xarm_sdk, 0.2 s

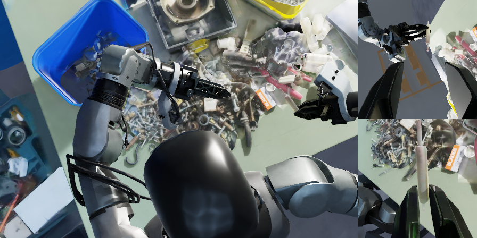R 114 -269 121, 34 65 -68, 43 -75 -50, 10. L 203 -122 194, -54 -76 -35, 40 14 -91, 43. Camera 38 43 1016, 18 -9 -98, -42 -91 0
right.set_servo_cartesian([113.5, -269.0, 120.8, -143.6, -32.4, 8.0])
right.set_gripper_position(105)
left.set_servo_cartesian([203.1, -121.6, 194.0, -111.4, 13.4, 139.2])
left.set_gripper_position(442)

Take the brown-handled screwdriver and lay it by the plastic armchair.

right.set_servo_cartesian([116.8, -248.8, 129.1, -128.6, -33.1, -2.4])
right.set_gripper_position(0)
left.set_servo_cartesian([203.1, -121.6, 194.0, -111.4, 13.3, 139.2])
left.set_gripper_position(455)
